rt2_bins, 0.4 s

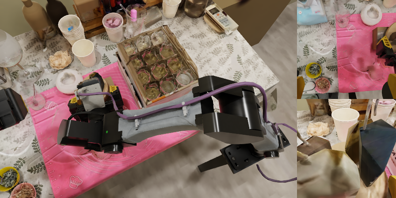R 336 124 96, 92 -11 -39, -12 -99 1, 91. L 272 313 291, 43 -1 -90, 0 -100 1, 93. Camera 30 89 685, 35 -16 -92, -42 -91 0

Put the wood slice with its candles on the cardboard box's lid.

0 127 128 117 126 133 128 42 128 128 128 128 128 128 0
